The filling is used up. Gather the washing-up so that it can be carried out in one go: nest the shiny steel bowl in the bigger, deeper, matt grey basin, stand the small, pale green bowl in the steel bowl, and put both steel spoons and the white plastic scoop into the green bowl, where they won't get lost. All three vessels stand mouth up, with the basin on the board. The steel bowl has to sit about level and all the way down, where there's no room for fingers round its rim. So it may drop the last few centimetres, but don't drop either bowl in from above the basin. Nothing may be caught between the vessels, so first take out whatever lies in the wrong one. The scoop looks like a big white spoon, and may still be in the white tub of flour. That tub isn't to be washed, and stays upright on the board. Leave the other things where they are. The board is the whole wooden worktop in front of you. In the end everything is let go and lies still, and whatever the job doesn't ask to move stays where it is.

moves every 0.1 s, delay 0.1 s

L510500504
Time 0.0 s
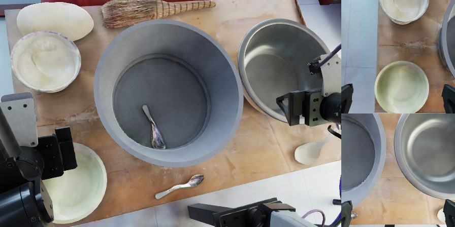C570 R609639300490589545598500521090 L474641273492588547598498521090

L519500508498499499500
L531500513498498498494
L535500515497496498494
L530498513498494498500
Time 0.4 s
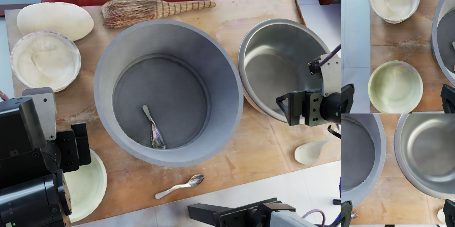C570 R609639300490589545598500521090 L482642276494589545598498517086

L529495512498492498495
L529496511497491498495
L533496513496491498500
L536499513496492498495
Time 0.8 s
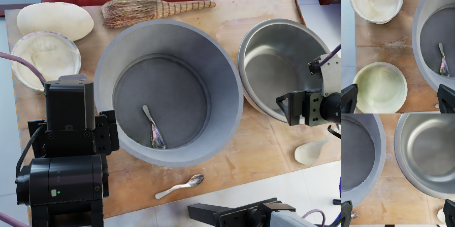C570 R609639300490589545598500521090 L494642282495590543598497518080

L535500513495491498495
L534501512495491498500
L533505512495491498494
L532510511494492499494
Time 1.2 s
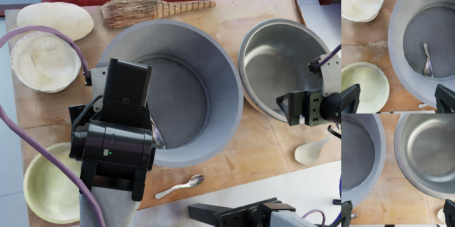C570 R609639300490589545598500521090 L508642288497592539598495520074

L532513510493492499500
L529519510493492499494
L526525509493492499494
L523529507492493499500
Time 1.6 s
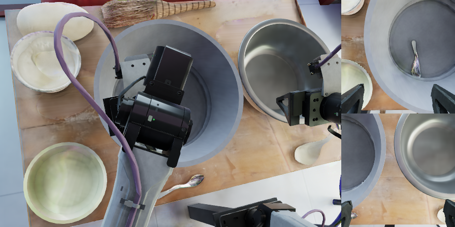C570 R609639300490589545598500521090 L520648292497595532597495524066

L519534508492494499495
L517540507492494499495
L515543506491495499500
L516544505491496499495
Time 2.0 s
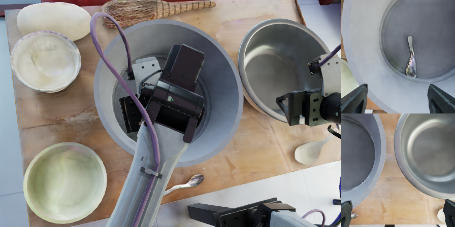C570 R609639300490589545598500521090 L526659294496597524596497528060

L516545505492496498495
L514546504491496498500
L514546503491496498495
L515546504491497498500
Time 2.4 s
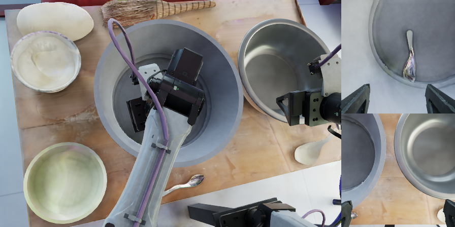C570 R609639300490589545598500521090 L531673296496599516595499531055

L515546502491497498500
L511532500493498498500
L509529500494498498500
L508526499494497499500
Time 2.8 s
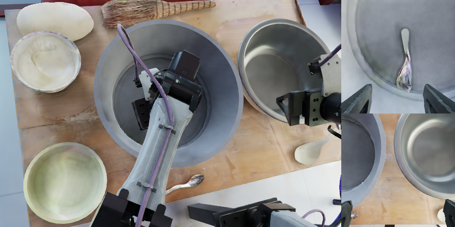C570 R609639300490589545598500521090 L535685298498600509595499532051

L508528498493497499500
L507529497492498500500
L505523496493498500500
L504518495494498500494
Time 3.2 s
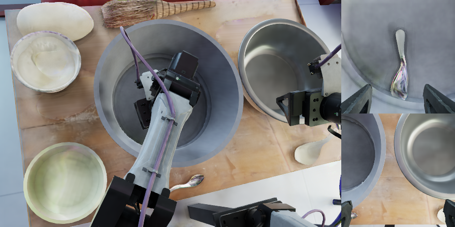C570 R609639300490589545598500521090 L537692299499600506594499534051

L503515495495498500494
L503514494495499500500
L503515494495499501500
L502516493494499501500
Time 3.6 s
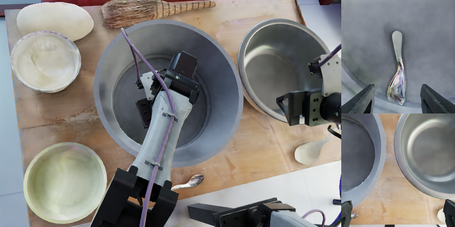C570 R609639300490589545598500521090 L538695300500600505594498535046

L502517493494499501500
L501514493494499501500
L500510493495499501500
L500507492495499501500
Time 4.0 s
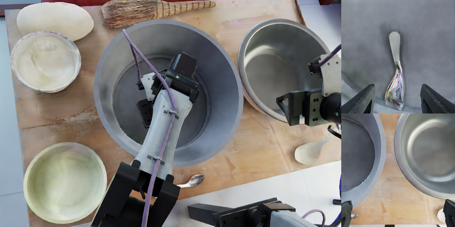C570 R609639300490589545598500521090 L539698300500600503594499534046

L500506492496499501500
L499506492496499501500
L499506492496499501500
L499505493496499501500
L499504494496499501500
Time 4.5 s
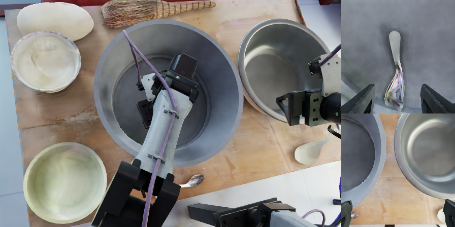C570 R609639300490589545598500521090 L539699299500600502594499535046

L498503494497499501500
L499500496
L499499498
L500499499
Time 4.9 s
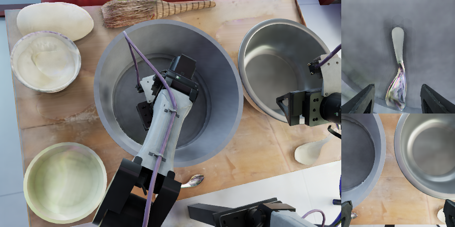C570 R609639300490589545598500521090 L538700298499600499593501536046

L500499500
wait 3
L500501501
L501504502
L501506502
L501509503
L501512503
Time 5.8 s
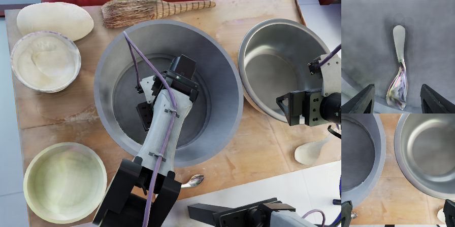C570 R609639300490589545598500521090 L538700298499600499593501536046

L501513504
L501513504
L502512505
L502511505
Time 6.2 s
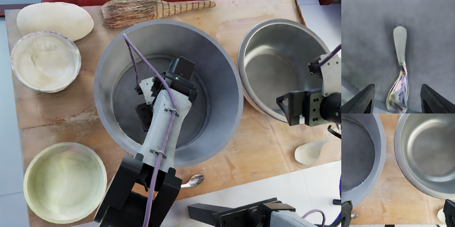C570 R609639300490589545598500521090 L538703298499600498593502536046

L502512505
L501513504
L501513504
L501513504
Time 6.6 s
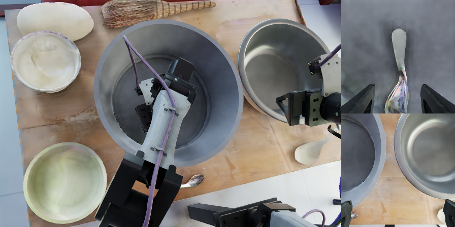C570 R609639300490589545598500521090 L538705298499600498593502536046

L502512504
L501512504
L501512504
L501513504
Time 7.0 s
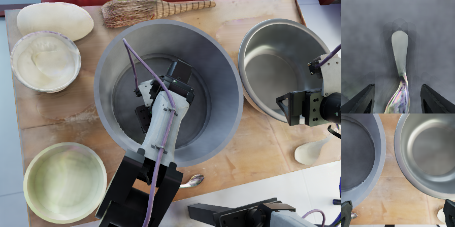C570 R609639300490589545598500521090 L538708298499600498593502536046

L501512504
L501511503
L501509504
L501509504
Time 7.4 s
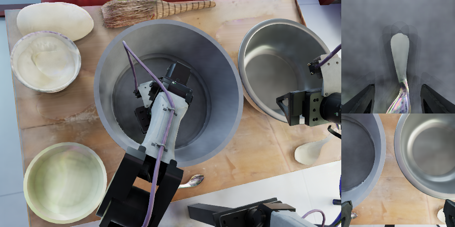C570 R609639300490589545598500521090 L538710298499600498593502536046

L501509504
L501509503
L501509503
L501509503
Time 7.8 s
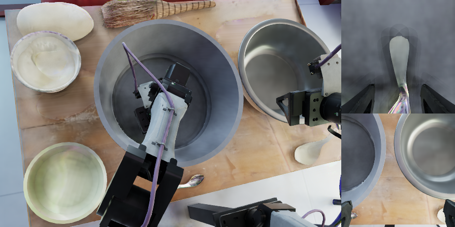C570 R609639300490589545598500521090 L538712298499600498593502536046

L501510503
L500510502
L500500500
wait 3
L500501500500500500460
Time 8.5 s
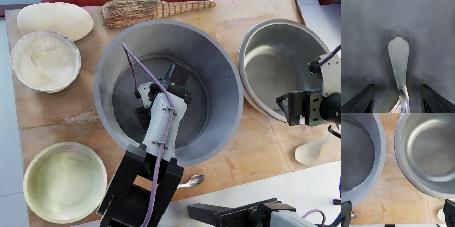C570 R609639300490589545598500521090 L538712298499600498593502536046

L500500500500500500460
L498500499500500501474
L497500498499500501491
L497500498499500501491
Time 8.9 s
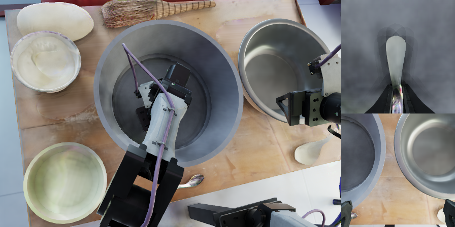C570 R609639300490589545598500521090 L539713298500600499593500536010

L498500498499500501491
L497500498
L498500498
L498500498
L498500498
L498500498
L498500498
L498500498
L499500498
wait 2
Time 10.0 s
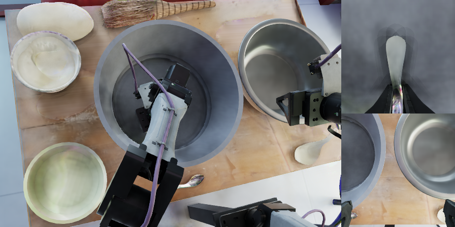C570 R609639300490589545598500521090 L539713298499600498593501536010

hold
L500489501
L500478501501501499491
L500457501503501499491
L502437501504501498491
L503418503506502497491
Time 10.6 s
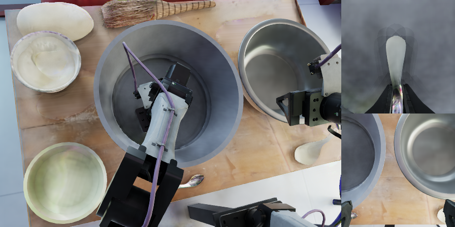C570 R609639300490589545598500521090 L538709297498600497593503536010

L505410507509502495491
L499411503509502496491
L492415496507502496491
L477427483504502498491
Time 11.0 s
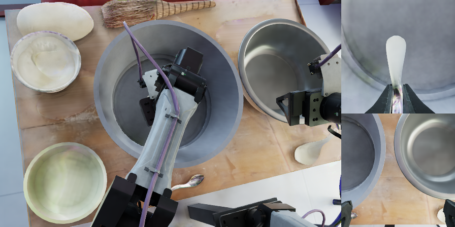C570 R609639300490589545598500521090 L538685297500600503594499535010

L465436475503502498491
L459455471502502499491
L460470473501503499491
L465484474500504499491
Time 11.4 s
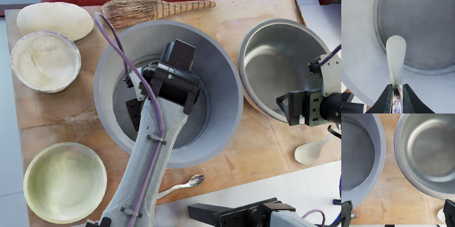C570 R609639300490589545598500521090 L527667289500600503594499535010

L477491485501504499491
L478495487503504498491
L477498488504504498491
L470500485504503498491
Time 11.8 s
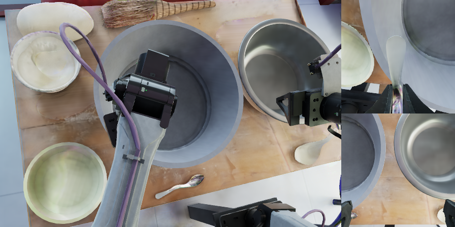C570 R609639300490589545598500521090 L517667280498600497594503534010

L478497494507502498491
L481504497508503498491
L481512498508504498491
L477519496508504498491
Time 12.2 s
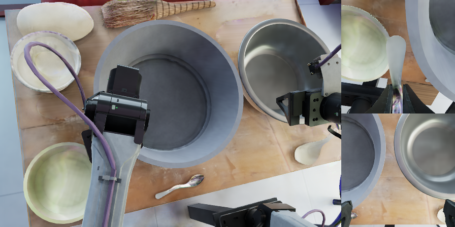C570 R609639300490589545598500521090 L507669272498600494594504533010

L481512504509503498491
L486516509511504498491
L488522512511504498491
L485531508510503499491
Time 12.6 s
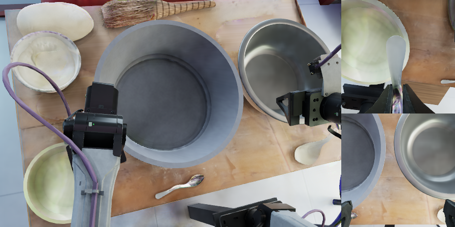C570 R609639300490589545598500521090 L501677266498600491595504532010

L489522513511502499491
L491522517513503499491
L491525519514503499491
L489533516512502499491
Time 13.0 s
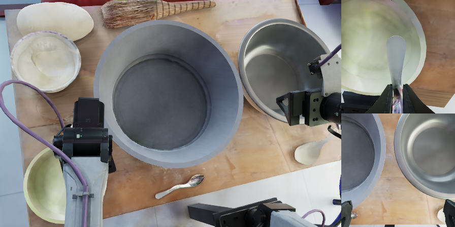C570 R609639300490589545598500521090 L497688262499600490595504531010

L491525518512502499491
L492523522513502500491
L492522523513502500491
L492523520511502500491
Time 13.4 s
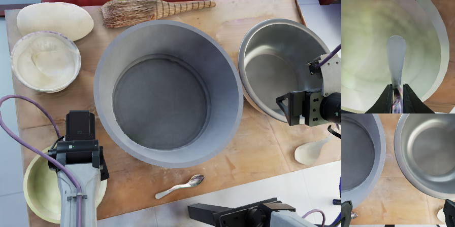C570 R609639300490589545598500521090 L494698259499600491595503531010

L492520520511502500491
L493516521510502500491
L494512521510501500491
L495510521509501500491
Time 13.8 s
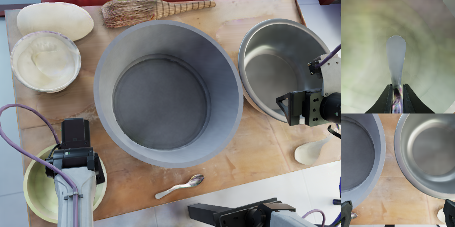C570 R609639300490589545598500521090 L492705258499600493595503530010

L496508520509501500491
L496508519508501500491
L496508518508501500491
L496509516507501500491
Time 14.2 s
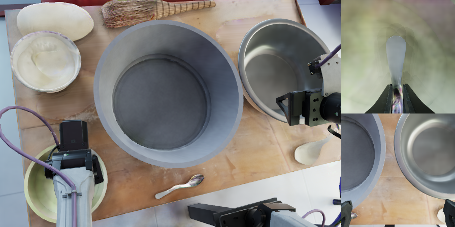C570 R609639300490589545598500521090 L491708259499600495596502529010

L496507515507500499491
L497503516507500499491
L497501517507500499491
L499500517507501499491
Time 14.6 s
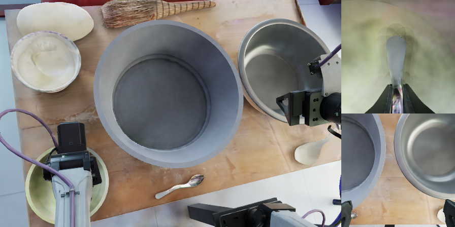C570 R609639300490589545598500521090 L491710258499600495595502530010

L499500517507501499491
L499499517507501499491
L500499517506500499491
L500499515506500500491
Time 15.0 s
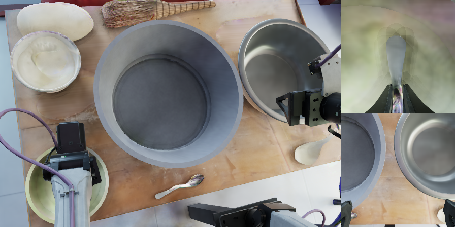C570 R609639300490589545598500521090 L490710259499600497596502529010

L500499512504500500491
L500497509504500500491
L501497506
L501497504
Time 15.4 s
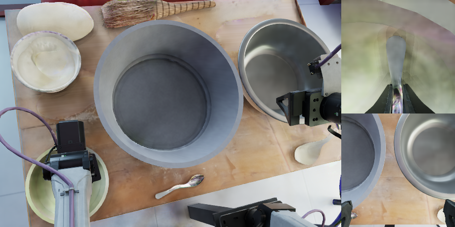C570 R609639300490589545598500521090 L490710262499600500596501529010

L500497503
L500498503
hold
hold
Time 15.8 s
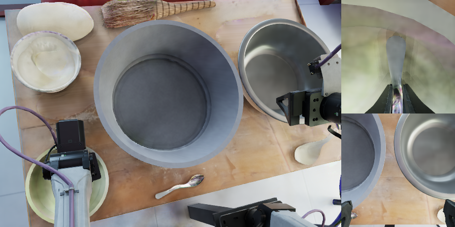C570 R609639300490589545598500521090 L490710262499600501596501529010

hold
hold
R503506499499496497500 L500499500500500500517
R506512499498491494500 L500499500500500500517
R510521498497485490493 L500490499500500500514
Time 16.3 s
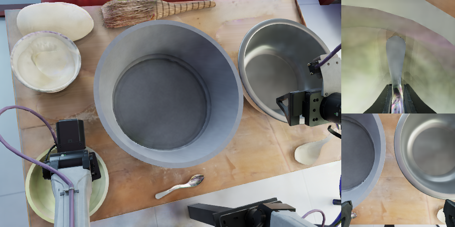C570 R609640300490589545598500522090 L490710263499600501596501529018

R514527497497481488493 L500482499
R514527497499479486491 L498468499502500500500
R514524498501479486494 L496459498503501501500
R511516499502481488500 L496463494502501501500
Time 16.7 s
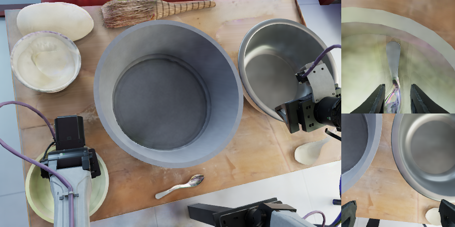C570 R612649298493592538592492537080 L490703265498600505596500529025

R511514501503483489495 L493464492503502501508
R511515501503483489495 L491464491503502502508
R511517499502484489500 L489460493505503502505
R509512500502487491500 L492469496504503502500
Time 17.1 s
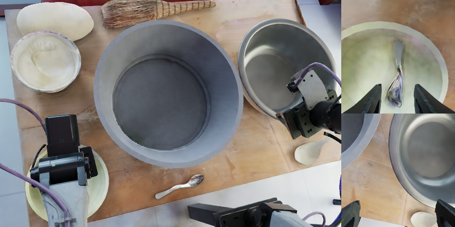C570 R615655298495592538584483552074 L487690266497599513596499529033

R509511500503487491495 L492470496505503502505
R509513500503487490495 L492469496505504502505
R511517498503485489500 L490461498507503502500
R509512500503488491500 L492467499506503502500
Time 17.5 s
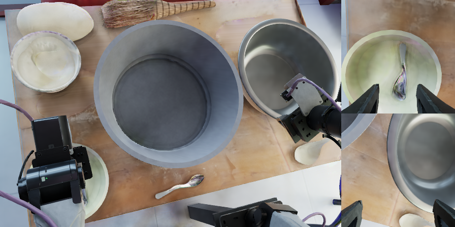C570 R617660297498592539575476561069 L484679267495598521596499527037

R510513500503488491494 L493468499506504502505
R510513501504487491494 L493469498506504501505
R511517499504486490500 L491462500508504502500
R508513500504488492500 L493468500507503502500
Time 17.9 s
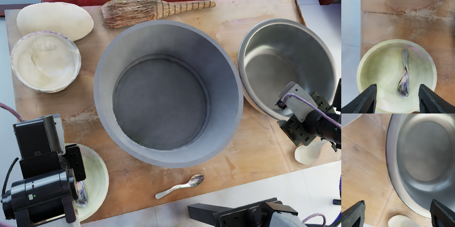C570 R620665296501591540565469569064 L481668268493595530597499525042

R509513501505487491495 L494468500507504501505
R509514502506486491495 L494470500507504501505
R510516501505486491500 L492467502508503501500
R507512502505488493500 L495474502506503501500
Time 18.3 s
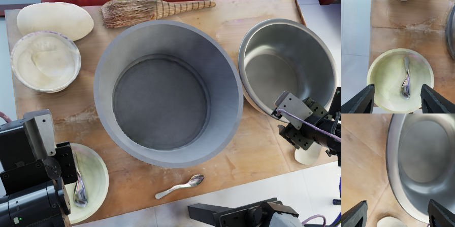C570 R623670296504590544554462575059 L478657269492592538597499524046

R506511503506488493494 L497478501505503501500
R506512502506487494494 L498483500504503500500
R506513501506487494500 L497484501504503500500
R504511502506488495500 L497486502504503501500
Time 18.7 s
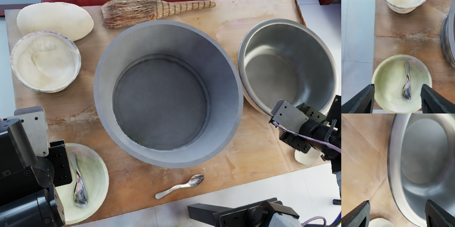C570 R626675295506588547543455578054 L476649270491589544597498523046

R501506503505490496500 L498490502503503501500
R501504504505491497500 L499495502
R501505503504492498500 L499498501
R502508501504493498500
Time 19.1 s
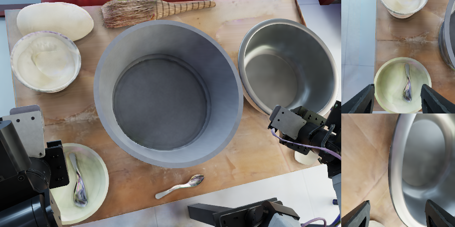C570 R627677295506586551535450579054 L476646270491588546598498521046

R501509500503492498500
R500507501504492498500 L499499502
R499504501503494499500 L499499502
R498502501503496500500 L499499502
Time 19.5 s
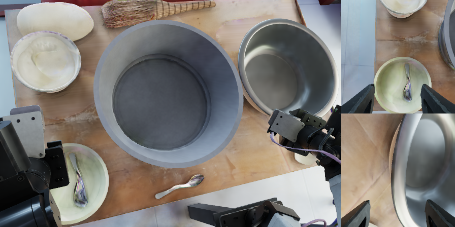C570 R628680295505584553529448580054 L476646270492588546598498520046

R498500501502497500500 L499499502
R498501500 L499499502
R498501499 L499499502
R497502499
